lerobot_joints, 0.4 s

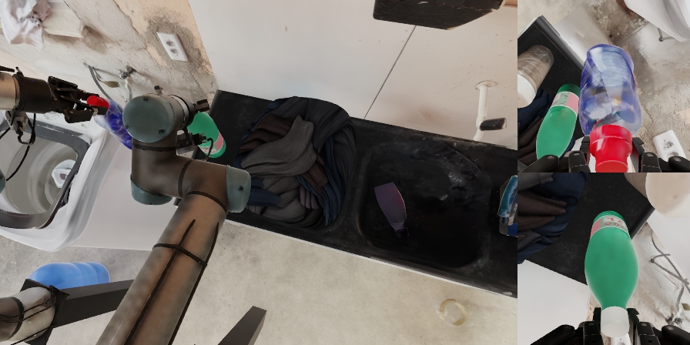R joints 92 -74 100 -147 -74 -23, 681 -78 347, 48 29 -82, -50 87 2, 31. L joints 66 -85 104 -140 -96 11, 618 137 407, 44 -31 -84, 60 80 2, 46. Camera 389 -446 960, 26 20 -94, 28 -95 -13
{"right_j1.pos": 91.8, "right_j2.pos": -74.0, "right_j3.pos": 99.8, "right_j4.pos": -146.6, "right_j5.pos": -73.9, "right_j6.pos": -23.3, "right_grip.pos": 35, "left_j1.pos": 65.6, "left_j2.pos": -85.2, "left_j3.pos": 103.7, "left_j4.pos": -140.4, "left_j5.pos": -96.3, "left_j6.pos": 11.2, "left_grip.pos": 52}

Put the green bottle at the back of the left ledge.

{"right_j1.pos": 91.7, "right_j2.pos": -75.5, "right_j3.pos": 97.6, "right_j4.pos": -143.3, "right_j5.pos": -73.7, "right_j6.pos": -23.2, "right_grip.pos": 0, "left_j1.pos": 65.6, "left_j2.pos": -85.2, "left_j3.pos": 103.7, "left_j4.pos": -140.4, "left_j5.pos": -96.3, "left_j6.pos": 11.2, "left_grip.pos": 6}
